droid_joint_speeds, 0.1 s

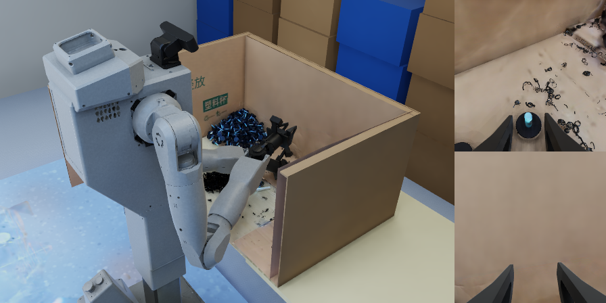R joints 2 -14 22 114 -10 -6 -14, 599 -71 304, 96 20 18, 21 -98 -1, 39. L joints 11 4 -26 -76 4 20 8, 673 -44 20, 77 -47 -44, -52 -85 -1, 29. Camera -571 -1246 1305, 49 67 -56, 81 -59 0

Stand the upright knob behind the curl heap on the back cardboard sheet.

[0.00, 0.00, 0.00, 0.00, 0.00, 0.00, 0.00, 0.55, -0.08, 0.04, 0.03, -0.33, 0.00, 0.24, 0.01, 0.67]
